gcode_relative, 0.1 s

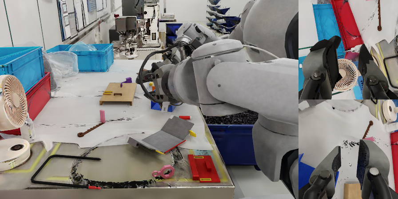R 370 -71 145, 44 80 -40, 70 -3 72, 20. L 439 223 199, 43 -84 -34, -21 28 -94, 20. Camera 447 791 400, -2 -93 -38, -100 2 0

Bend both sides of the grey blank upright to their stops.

T1 G91 G1 X-7.0 Y11.1 Z-7.0 A-1.1 B-1.6 C2.6 S18.7
T2 G91 G1 X0.2 Y0.1 Z-0.3 A4.2 B-7.6 C-3.7 S19.3
